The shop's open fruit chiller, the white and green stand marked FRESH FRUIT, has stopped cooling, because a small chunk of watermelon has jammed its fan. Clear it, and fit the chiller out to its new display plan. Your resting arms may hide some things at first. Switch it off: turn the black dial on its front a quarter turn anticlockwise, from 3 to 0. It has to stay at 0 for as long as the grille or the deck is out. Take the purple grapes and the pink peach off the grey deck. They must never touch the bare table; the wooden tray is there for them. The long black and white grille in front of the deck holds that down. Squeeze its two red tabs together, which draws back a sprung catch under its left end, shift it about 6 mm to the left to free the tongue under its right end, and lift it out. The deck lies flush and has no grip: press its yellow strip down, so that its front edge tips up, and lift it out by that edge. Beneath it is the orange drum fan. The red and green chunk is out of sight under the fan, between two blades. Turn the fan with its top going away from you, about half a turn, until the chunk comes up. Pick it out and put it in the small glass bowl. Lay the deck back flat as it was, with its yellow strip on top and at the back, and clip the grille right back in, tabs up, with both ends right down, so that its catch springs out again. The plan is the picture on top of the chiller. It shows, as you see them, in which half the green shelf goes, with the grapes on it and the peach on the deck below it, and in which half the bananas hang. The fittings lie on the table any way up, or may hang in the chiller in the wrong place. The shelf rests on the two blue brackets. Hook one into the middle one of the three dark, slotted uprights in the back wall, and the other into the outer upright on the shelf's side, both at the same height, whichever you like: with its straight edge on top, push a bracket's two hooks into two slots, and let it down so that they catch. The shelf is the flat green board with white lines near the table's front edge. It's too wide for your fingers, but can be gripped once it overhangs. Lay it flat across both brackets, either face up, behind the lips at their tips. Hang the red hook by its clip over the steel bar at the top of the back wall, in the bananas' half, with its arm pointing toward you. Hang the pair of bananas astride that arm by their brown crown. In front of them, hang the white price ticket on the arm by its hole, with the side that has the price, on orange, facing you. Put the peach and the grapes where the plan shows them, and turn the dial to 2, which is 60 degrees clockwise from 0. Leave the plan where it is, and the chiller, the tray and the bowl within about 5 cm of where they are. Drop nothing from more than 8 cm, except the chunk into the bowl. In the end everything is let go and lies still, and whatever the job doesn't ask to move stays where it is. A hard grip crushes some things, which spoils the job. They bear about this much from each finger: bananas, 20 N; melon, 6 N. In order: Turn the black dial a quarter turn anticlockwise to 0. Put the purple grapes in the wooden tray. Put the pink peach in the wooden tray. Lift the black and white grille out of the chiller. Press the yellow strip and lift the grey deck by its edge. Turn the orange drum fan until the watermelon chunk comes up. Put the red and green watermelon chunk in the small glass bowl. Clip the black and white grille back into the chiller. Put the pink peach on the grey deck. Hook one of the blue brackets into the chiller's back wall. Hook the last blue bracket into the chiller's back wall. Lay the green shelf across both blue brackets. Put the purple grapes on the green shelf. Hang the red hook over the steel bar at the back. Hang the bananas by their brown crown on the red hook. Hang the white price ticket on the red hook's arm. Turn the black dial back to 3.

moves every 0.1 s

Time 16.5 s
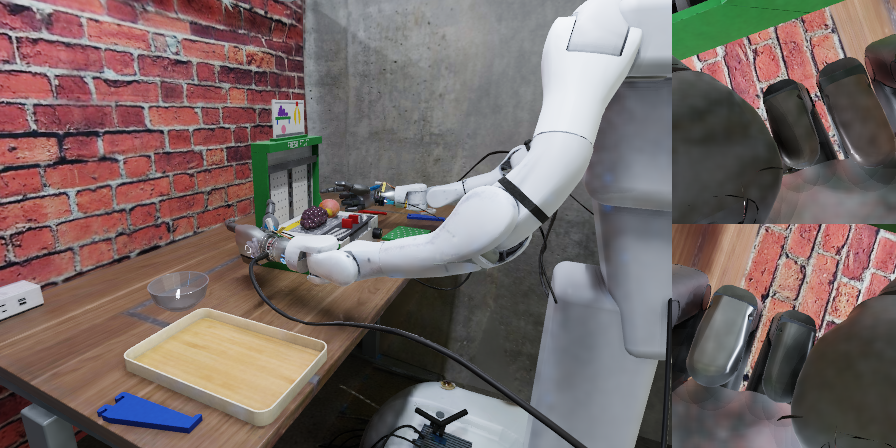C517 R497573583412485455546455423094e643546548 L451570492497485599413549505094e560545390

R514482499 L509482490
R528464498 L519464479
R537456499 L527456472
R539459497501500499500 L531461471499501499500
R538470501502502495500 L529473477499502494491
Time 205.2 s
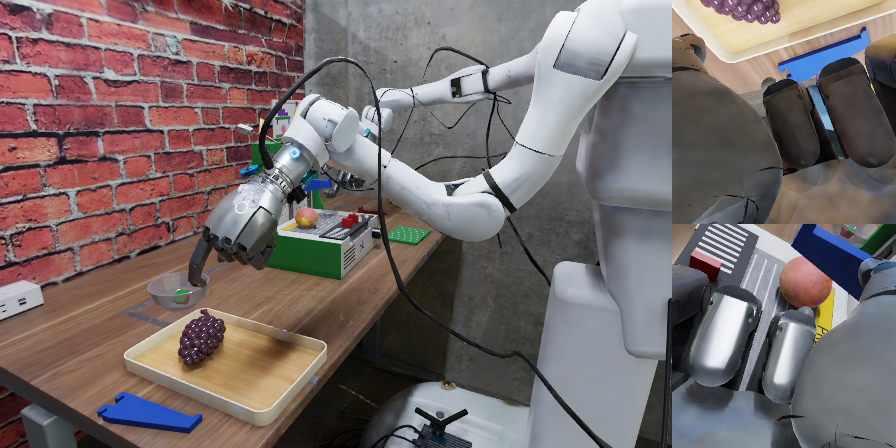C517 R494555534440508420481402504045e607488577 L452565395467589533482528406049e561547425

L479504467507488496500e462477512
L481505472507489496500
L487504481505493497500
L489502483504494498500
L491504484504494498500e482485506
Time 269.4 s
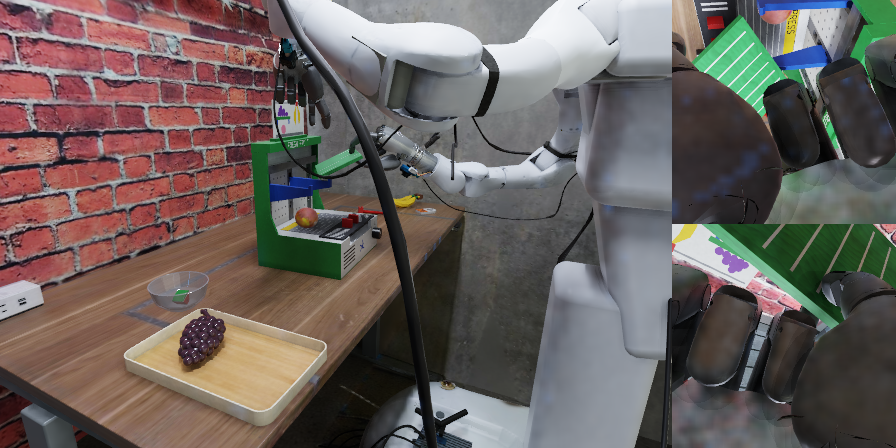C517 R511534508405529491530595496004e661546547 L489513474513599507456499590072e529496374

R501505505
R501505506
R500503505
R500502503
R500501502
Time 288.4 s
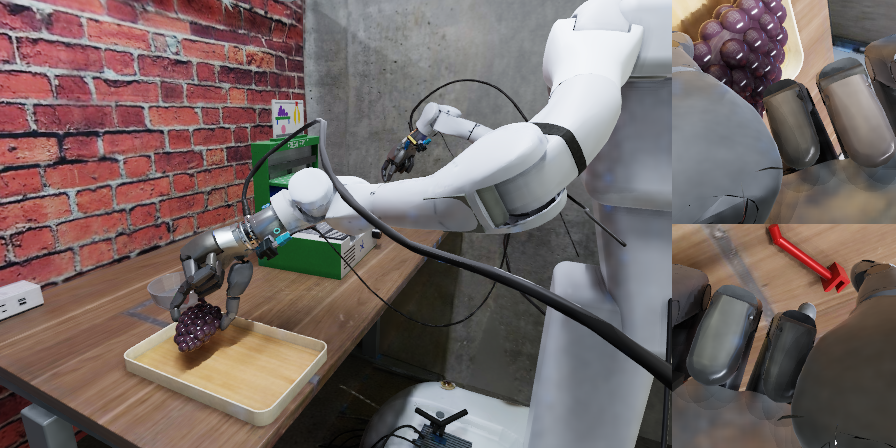C517 R550570625461587471510473404036e651537561 L443592402484585450402479497066e552523365

L499481501
L499492501
hold
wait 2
L507486517501502500490
L514473535502503500490
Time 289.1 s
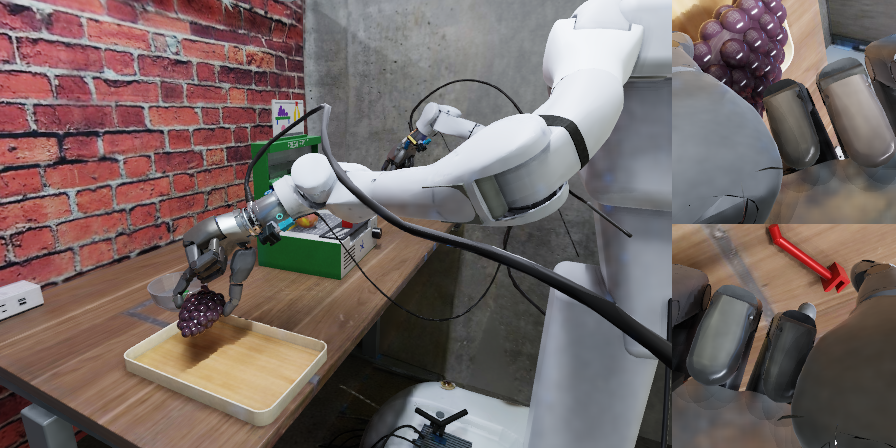C517 R550570625461587471510473404036e651537561 L446585406484585450402480498066e552521363

L515464547504506501490
L515464548505507501490
L516465546504508501490
L517464547503508502490
L517465547503509502490
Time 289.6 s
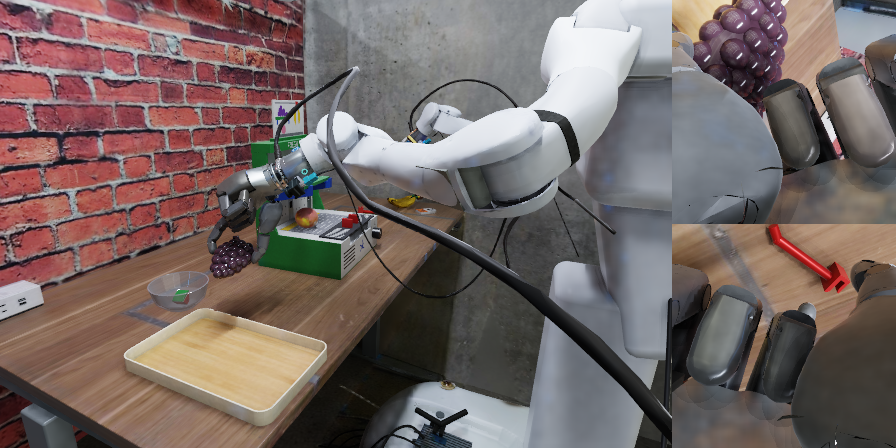C517 R550570625461588471510473404036e651537561 L455569428477587457403479508066e549519364

L519467549503511501490
L516472542502510501490
L514476537502509502490
L512479533502508502490
L508486522501505501490
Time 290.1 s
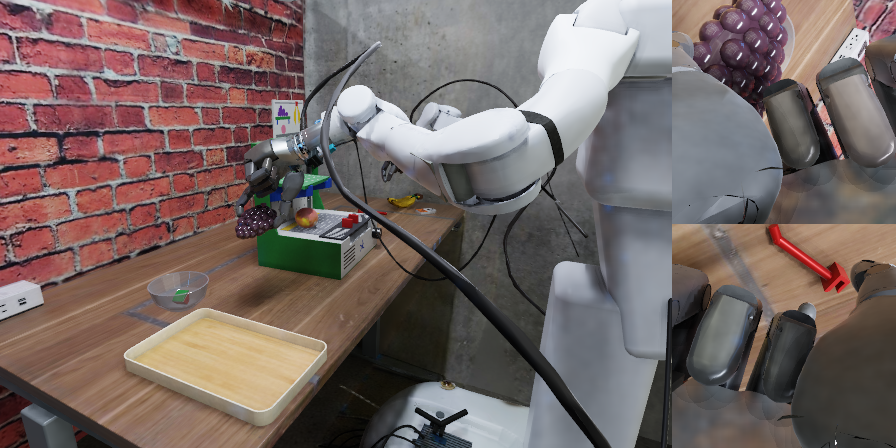C517 R550570625461588471510473404036e651537561 L462557445470588463405477522065e546519367

L508486522501505501490
L510484527501507501490
L512481533501509501490
L508487521501506501490
L508487522501506501490
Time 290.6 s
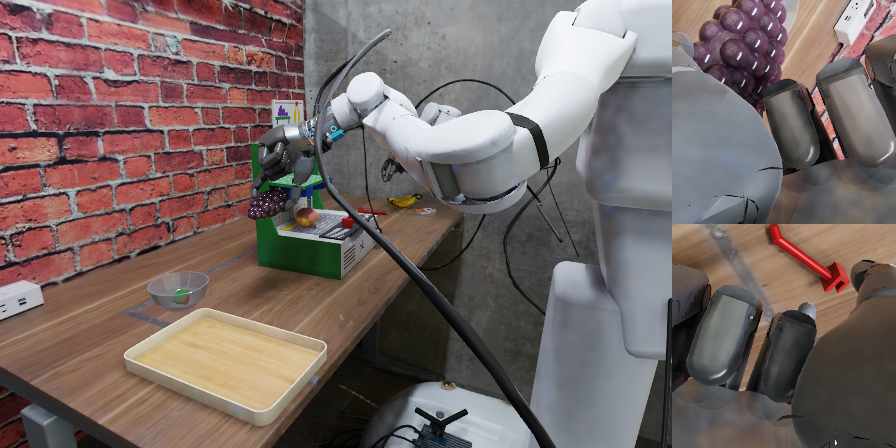C517 R550570625461588471510473404036e651537561 L467551456465588467408476532065e544520370

L511486528500508501490
L513482534500510501490
L508487523501506501490
L507487523501506501490
L510487528500509501490
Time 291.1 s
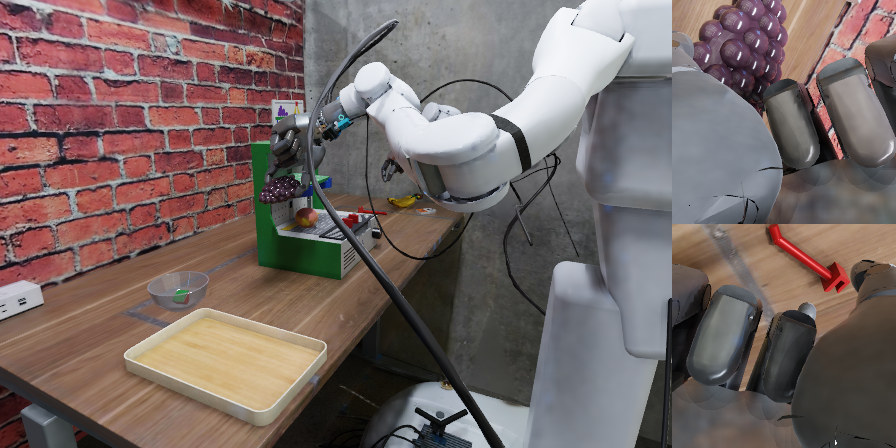C517 R550570625461588471510473404036e651537561 L472546468461587472414475544065e541521375

L513484535500511501490
L507488523500507501490
L507489524500507501490
L509489530499509501490
L511487536499511501490e486495518
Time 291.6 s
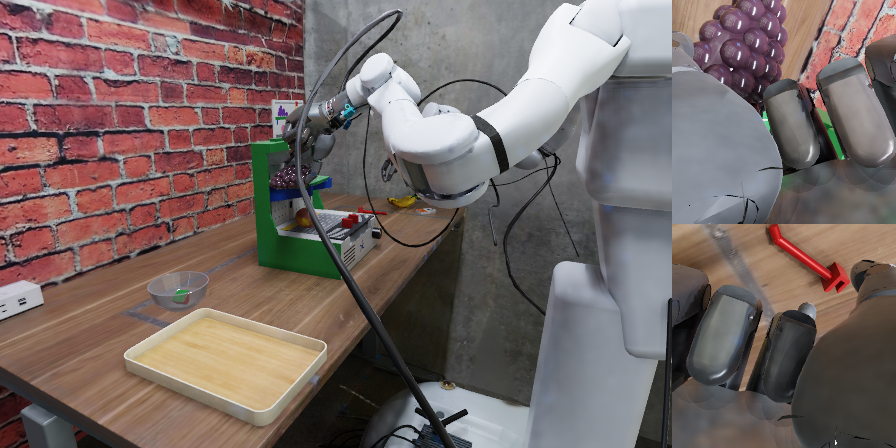C517 R550570625461588471510473404036e651537561 L477541480456587476421475556065e537521381

L506490524500507501490e490494511
L504491524500507502490
L506493531499509501490
L509492538498511501490
L504493525499507501490
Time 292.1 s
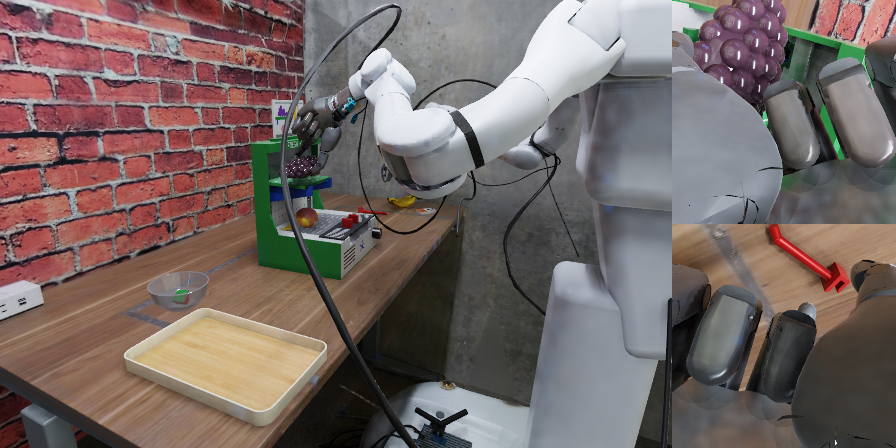C517 R550570625461588471510473404036e651537561 L481538495451585482432476569065e532519390

L502496525499507500490
L502499530498508500490
L502498534497509501490
L501498526498507500490
L495500518499504500490
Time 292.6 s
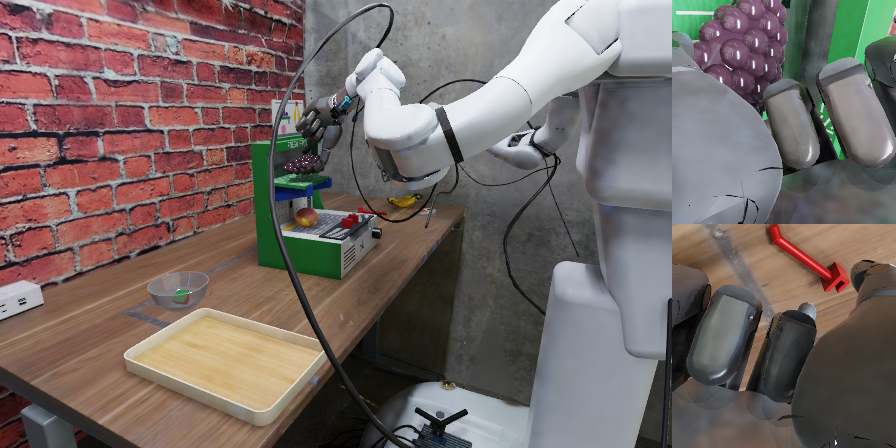C517 R550570625461588471510473404036e651537561 L482538508449585485441479578065e529518398

L489503512
L489505510
L491504508
L493503507
L494502506
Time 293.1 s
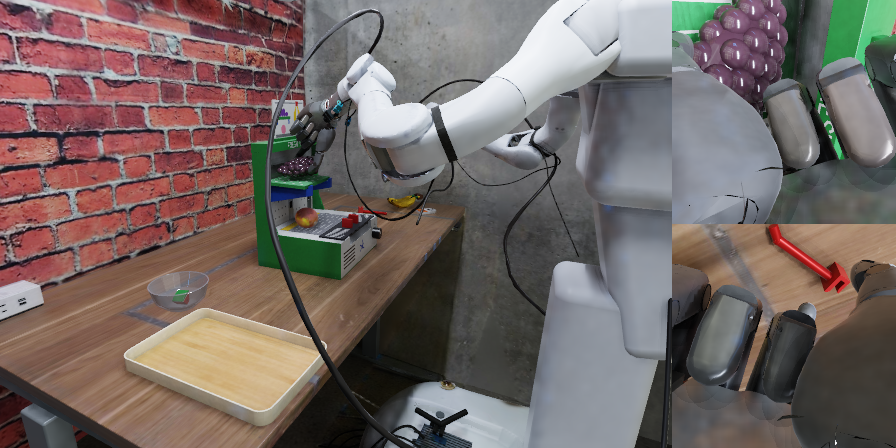C517 R550570625461588471510473404036e651537561 L478541512449585485441479578065e528518401

L496500504
L498502503
L498504502
L499507502
L500506501
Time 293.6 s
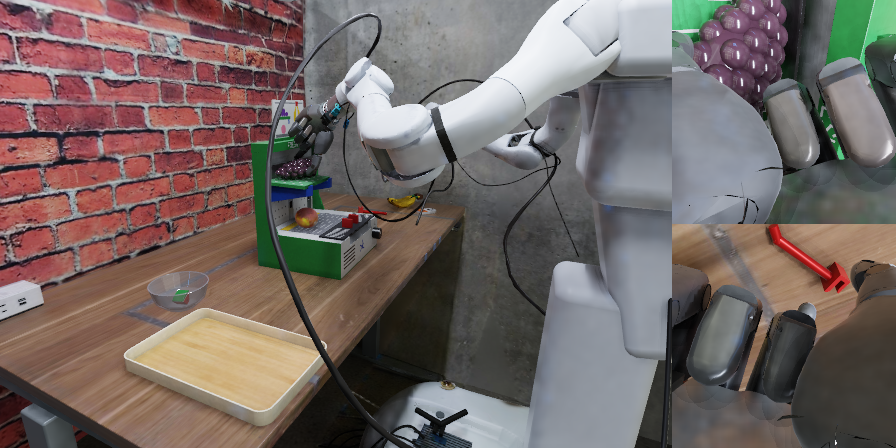C517 R550570625461588471510473404036e651537561 L477542512449584485441478578065e528518402

L500503501500501500516
L500501501500501500516
L500501500500500500514
hold
hold
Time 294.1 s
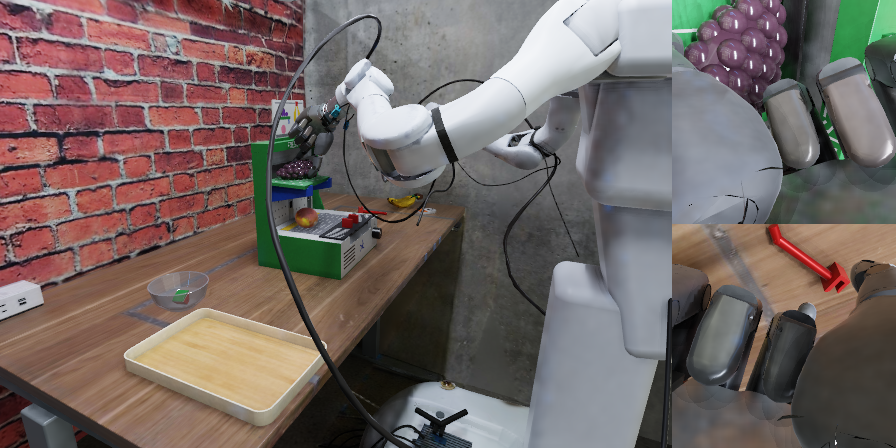C517 R550570625461588471510473404036e651537561 L477543513448584485442478578075e528518402

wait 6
R491512503505501502500 L505494502
R482524507509501505500 L511488504
R484529501506500504500 L513485506
R485530502506500504500 L513484507
R482529507509500505500 L514483507
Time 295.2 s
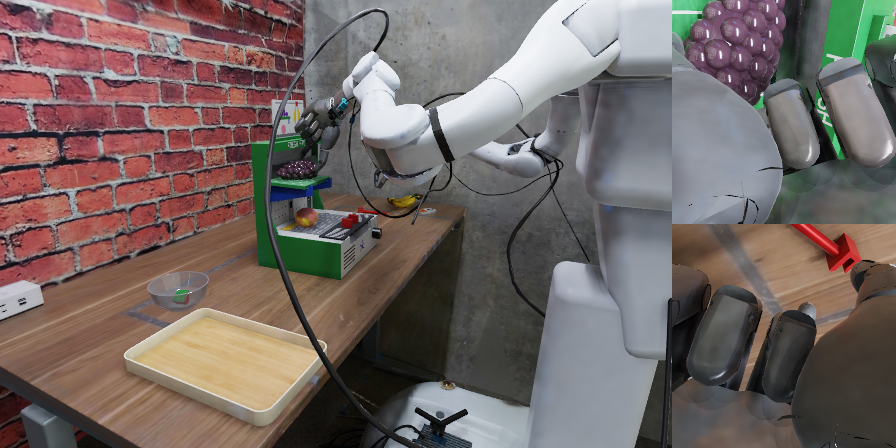C517 R542579630453587484511488401036e649542554 L482538514449585484441479578075e528518404

R486529502507500503500 L513484507
R488528501506500503500 L512485506
R487524503506500504500 L511486505
R489524501504500503500 L511487505
R492520500503500502500 L509489505
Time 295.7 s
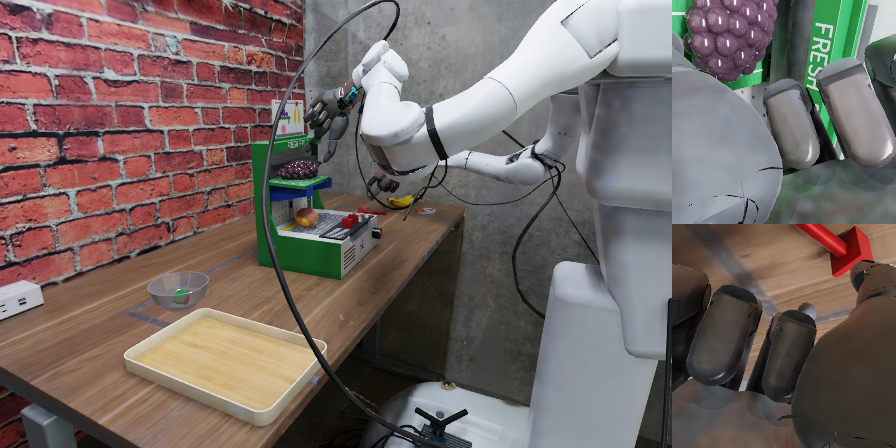C517 R536589632448585494511499401036e646547548 L487533515449585485441479578075e527517407

R495512499 L505493503
R496509498 L502495502
R496508499 L501497501e496493498
R496510499 L501498501e496493497
R496509499 L499497500
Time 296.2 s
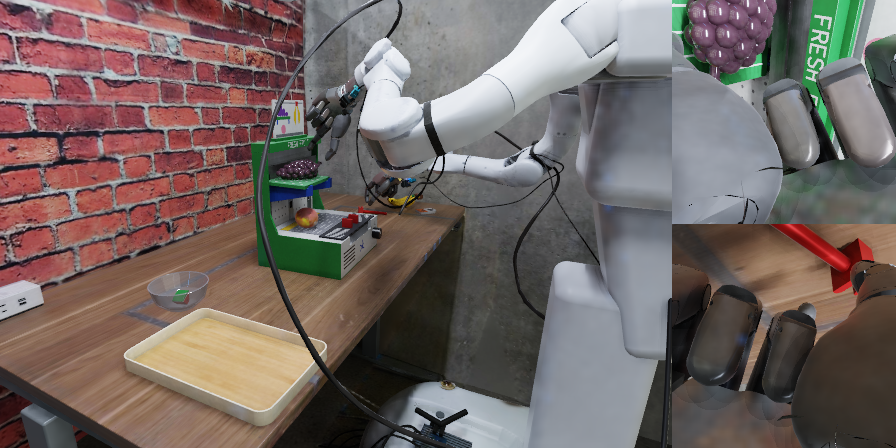C517 R534595632447585495511501401036e644547547 L488532516449585485442479578075e526516408

R496508499 L500497500
R496507498 L500498500
R497508498
R497506498
R498503498
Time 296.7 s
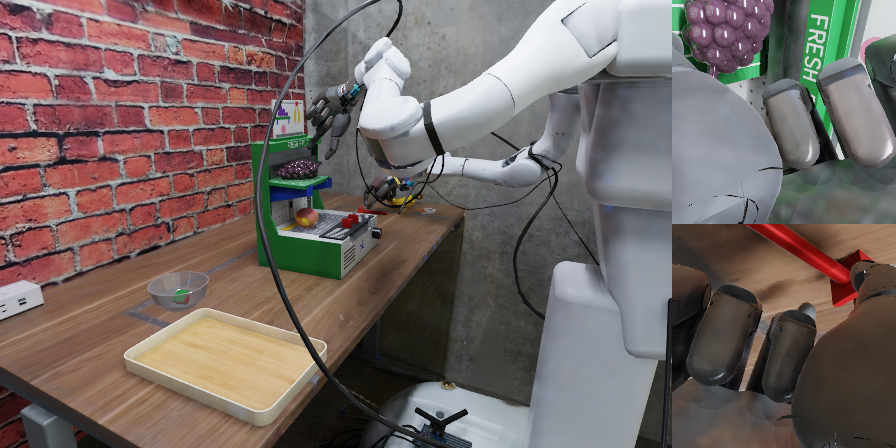C517 R533598632448585495511501401036e643547547 L488531516449584485442478578075e526515408

R498500499
R499500499
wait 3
R498507499
R496514499
R495518498
R494517499
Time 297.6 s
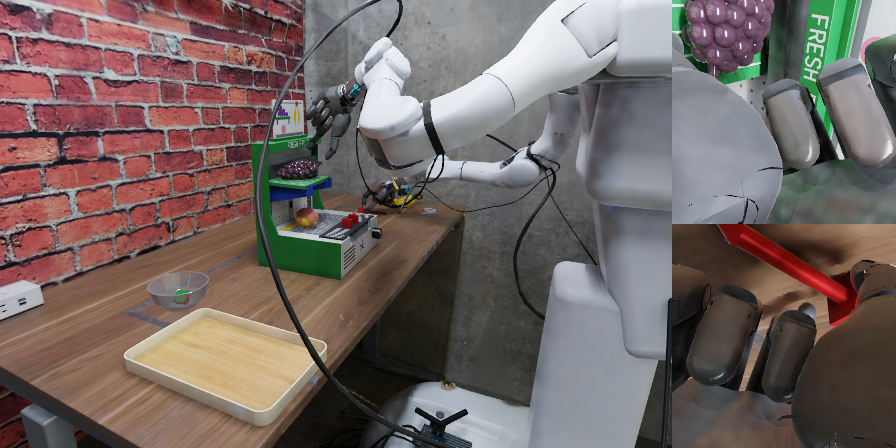C517 R531602632447585495511501401036e641547546 L488531516449584485442478578075e526515408

R496510500500500500465
R498503500500500500465
R500500500500500500494
hold
hold
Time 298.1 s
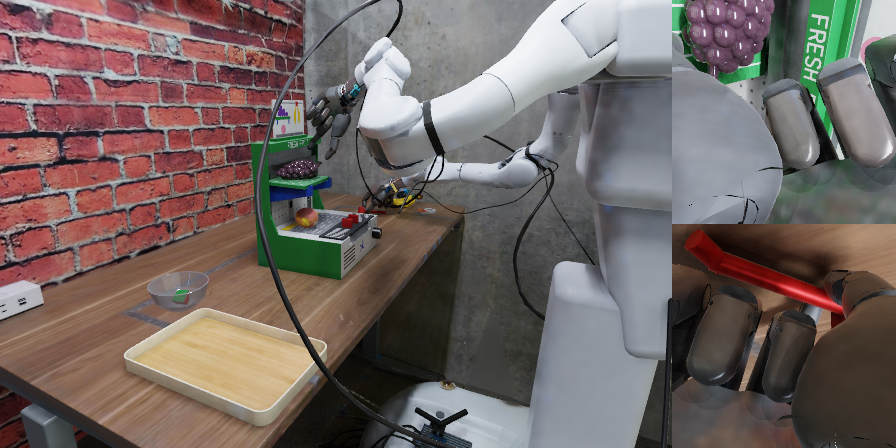C517 R530604632447585495511501401007e640547546 L488531516449584485442478578075e526515408

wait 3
R500488500
R500477500
R500469502
R501470503
R501482503
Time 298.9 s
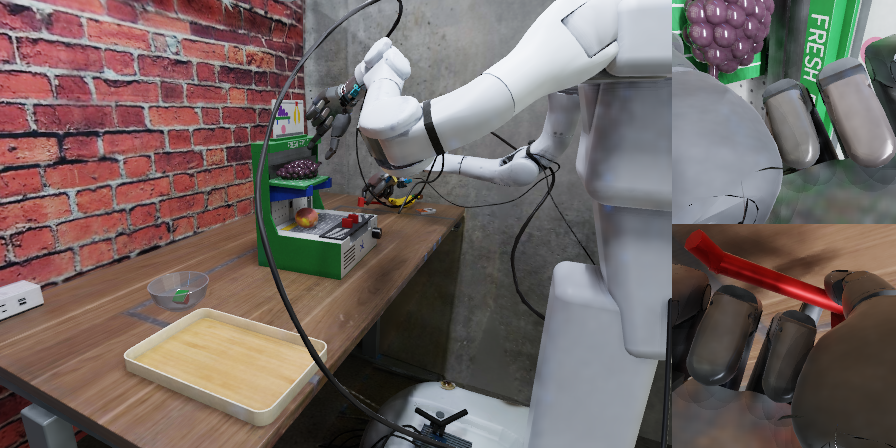C517 R530594631447585494511500401007e641547548 L488531516449584485442478578075e526515408

R501493503
R502499502
R501499502
R501499502
R502499502
R501499501
hold
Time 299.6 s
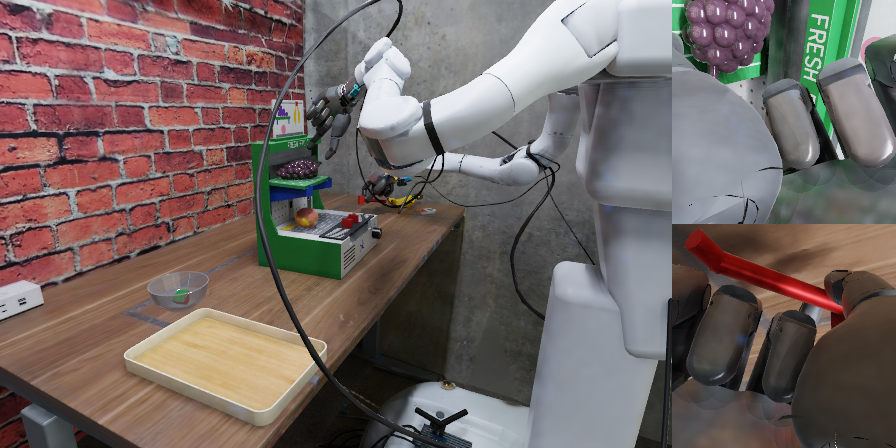C517 R530593632447585495511501401007e642547548 L488531516449584485442478578075e526515408

hold
hold
Re507494511
Re514486522
Re516481527
R500502498e514478528
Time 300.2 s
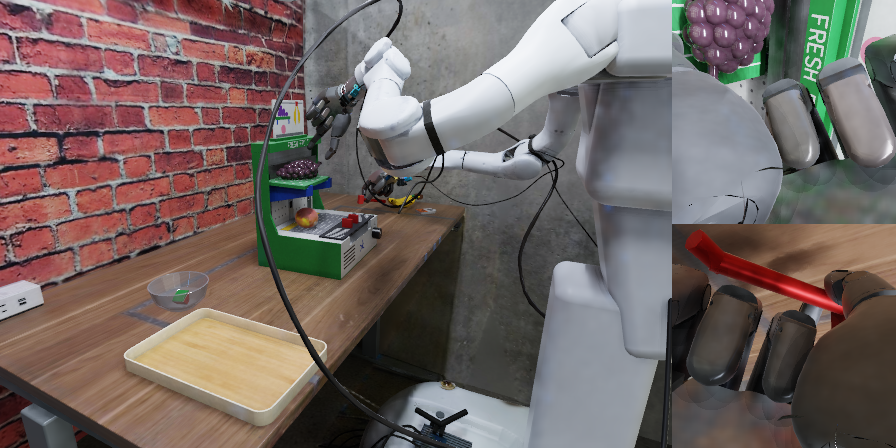C517 R530593631446584494511500401007e646542555 L488531516449584485442478578075e526515408

R502502501e514474530
R504501504e513469533
R506504503e511466533
R508507502e510463533
R510507503e508458534
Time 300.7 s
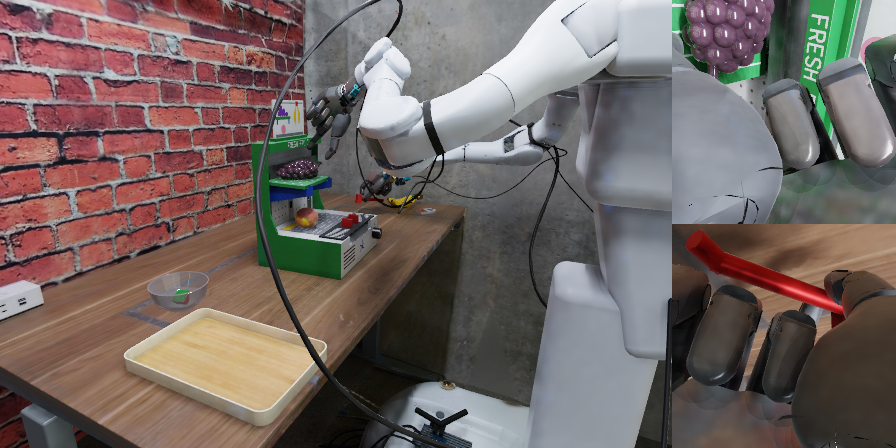C517 R527592631446584494513501401007e649533565 L488531516449584485442478578075e526515408

R510506504e505453536
R513507506500503497496e503447537
R517509508500504497496e501442538
R521511510500504496496e499436538
R526513514500505496496e496431538
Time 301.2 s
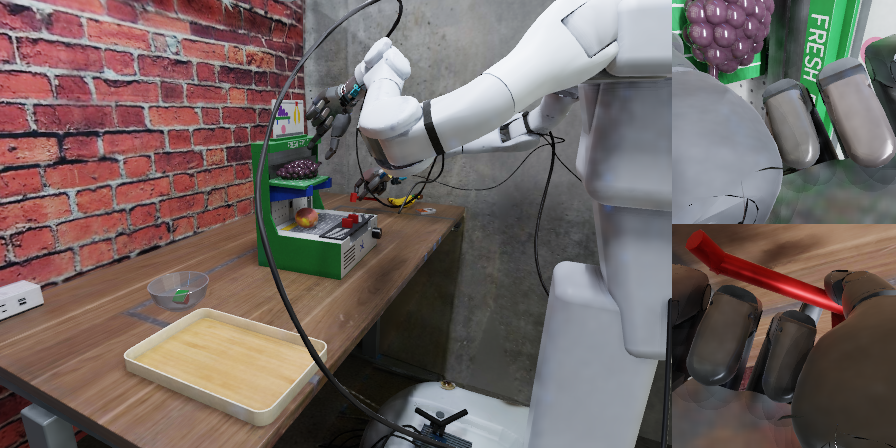C517 R522589627444583492517502402007e647523572 L488531516449584485442478578075e526515408

R532514518499507495496e495431535
R538516524499509495496e499440530
R544517529499510494496e502449524
R548518533500511494496e506459518
R549517534500512494496
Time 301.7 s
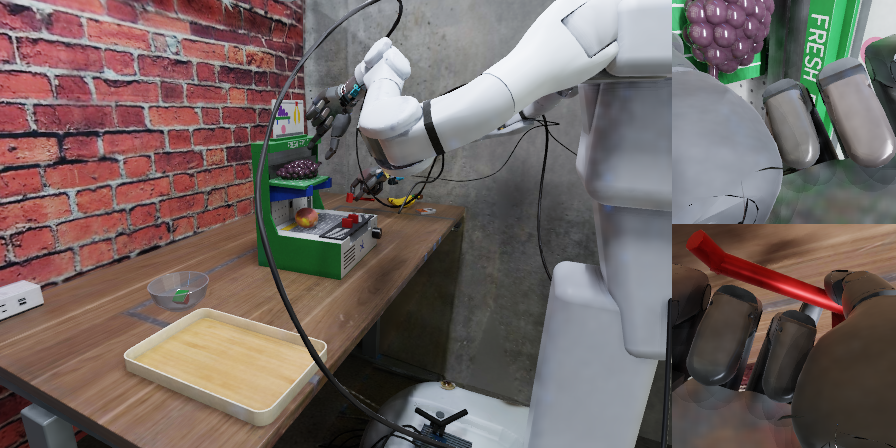C517 R519589624444583491520502402007e644512579 L488531516449584485442478578075e526515408

R547516532499511495496
R542516527499510495496e510484506
R540517525499509495496e509486505
R540516526499509495496
R541515528499510495496
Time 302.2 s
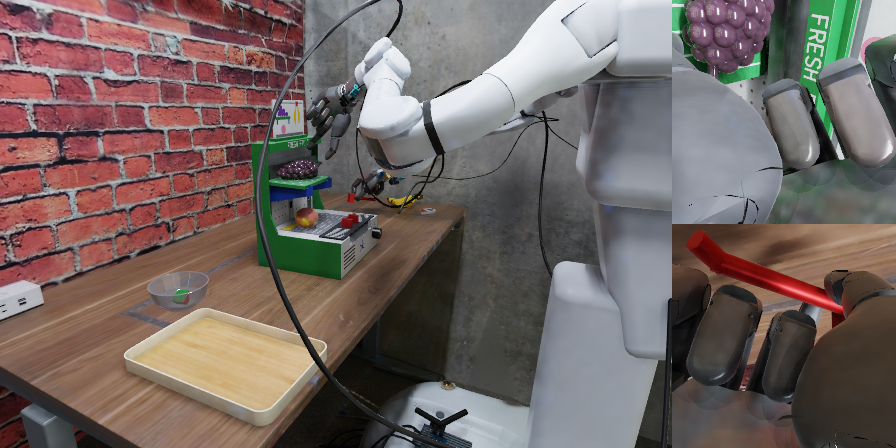C517 R522590626445583492519503402007e644509580 L488531516449584485442478578075e526515408

R541516528499511495496
R529512518498508497496
R516508507498504499496
R510505504498503499496
R506503502
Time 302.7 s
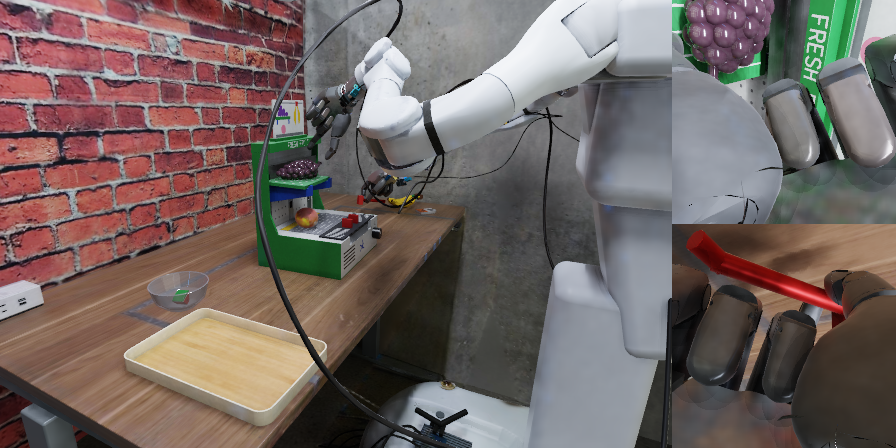C517 R530593632448585495511501401007e646507580 L488531516449584485442478578075e526515408

R503501501
R502501501
R502501500
R501493488494502501496 L505499500506502497500
R501484475488503503496 L510498501511503494500
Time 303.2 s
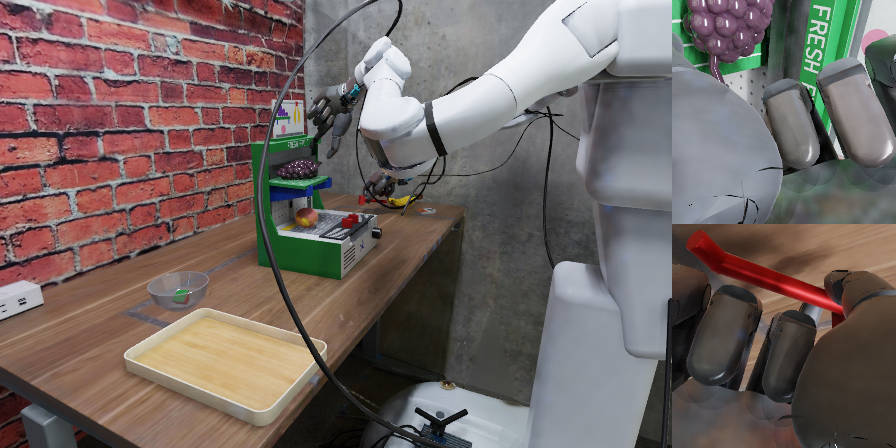C517 R531593630448585493509497400007e647506581 L489531517450586489443477579075e526516406

R498483477489502503496 L508500497509501495500
R499483478489502502496 L508501497509502495500
R500482473487503502496 L511501499512503493500
R498480476489502503496 L508501496510501494500
R496480476489502502496 L508502496509501495500
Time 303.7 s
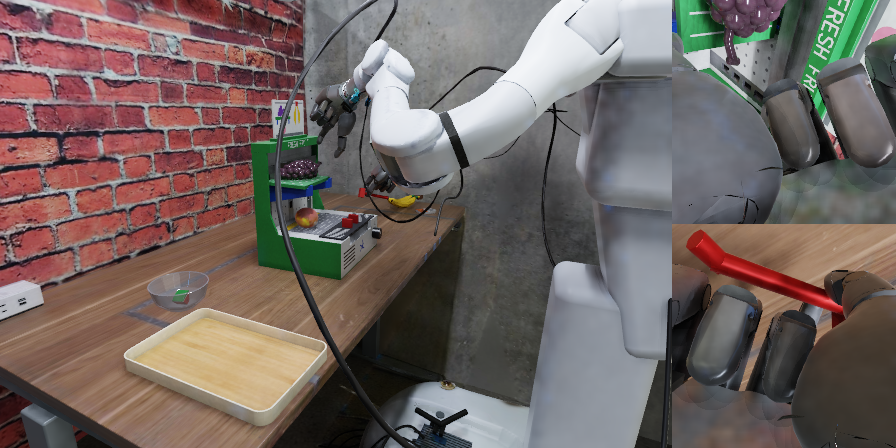C517 R530583616443578476505475403007e652500582 L494530517459591509444467576075e531520395

R497481473487502502496 L510501498511503494500
R495479473488502503496 L509502497510502494500
R495477476489502502496 L507502496510501495500
R494477473488503501496 L510501498511502494500
R492475473489503502496e501501500 L510502497510502494500
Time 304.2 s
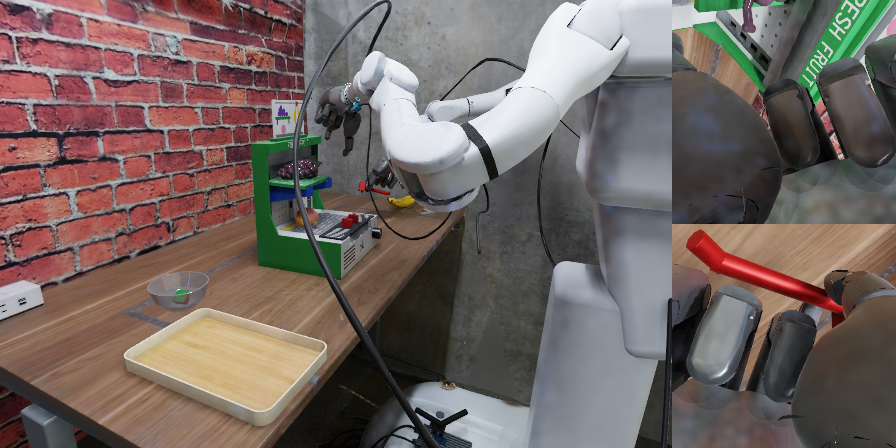C517 R528574602439570463501454411007e653496583 L500529517469591529444458571075e537524386

R491475473489502502496e499503499 L508502497509502494500
R491477471488502502496 L509502498510502494500
R491478471488503502496 L509502497510502494500
R489477471488503501496 L510504497510502494500
R488476471488502501496 L509503497510502494500
